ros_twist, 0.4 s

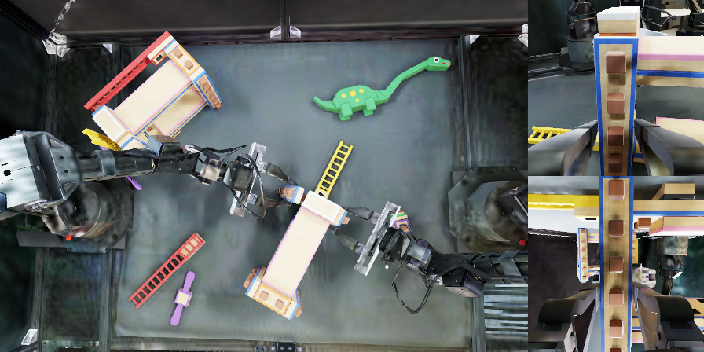R -13 -100 113, 46 87 -18, -88 47 0, 31. L 35 -6 114, -30 -93 -21, -95 32 -3, 31. Camera -6 5 862, 10 6 -99, 0 -100 -6

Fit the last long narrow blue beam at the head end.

right_twist: {linear: {x: 0.000, y: 0.000, z: 0.000}, angular: {x: 0.00, y: 0.00, z: 0.00}}
right_gripper: {position: 0.000}
left_twist: {linear: {x: -0.004, y: -0.016, z: -0.003}, angular: {x: -0.16, y: 0.09, z: -0.21}}
left_gripper: {position: 0.000}
